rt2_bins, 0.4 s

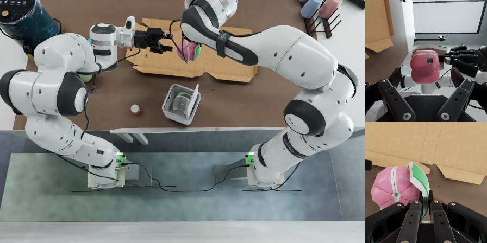R 419 -57 293, -1 -8 -100, 10 -99 8, 10. L 448 53 255, -12 -99 -5, -2 -5 100, 88. Camera -156 16 1131, 27 0 -96, -1 -100 0

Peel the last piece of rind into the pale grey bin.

0 128 128 128 128 128 128 255 128 128 128 128 128 128 0
